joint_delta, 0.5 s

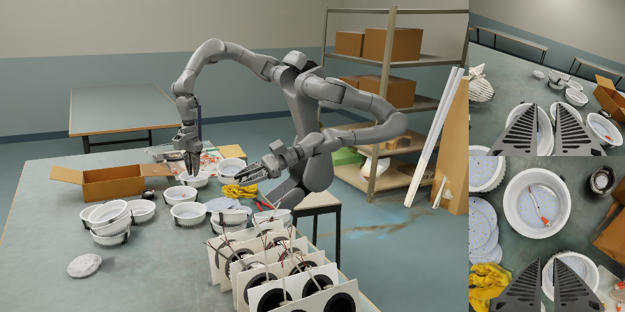R joints 48 -12 -141 -83 152 -58 -18, 457 -105 95, -6 -5 -100, 56 -83 0, 22. L joints 145 16 -17 -161 -42 12 14, 369 269 196, 94 -2 -33, 9 -95 30, 35. Camera 894 1617 823, -33 -88 -34, -94 35 0

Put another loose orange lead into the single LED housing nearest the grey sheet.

R583412412326650642397501 L500500500500500500500501
